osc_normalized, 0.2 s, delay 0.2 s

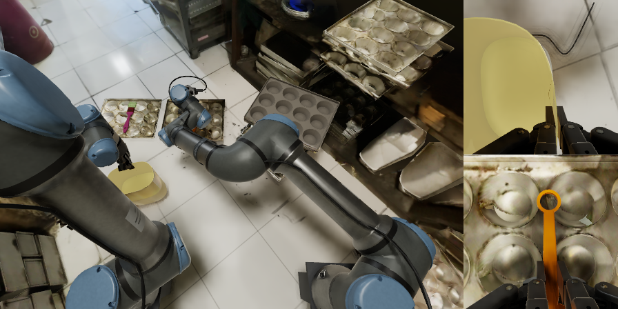R 775 240 58, 34 0 -94, 1 -100 0, 15. L 416 440 195, -11 -3 -99, 94 31 -11, 5. Camera 76 1 1007, 44 2 -90, 3 -100 -1

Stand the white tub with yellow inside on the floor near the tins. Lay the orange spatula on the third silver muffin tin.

[0.003, -0.002, -0.011, 0.000, 0.000, 0.000, 1.00, 0.000, 0.000, -0.015, 0.000, 0.000, 0.000, 1.00]
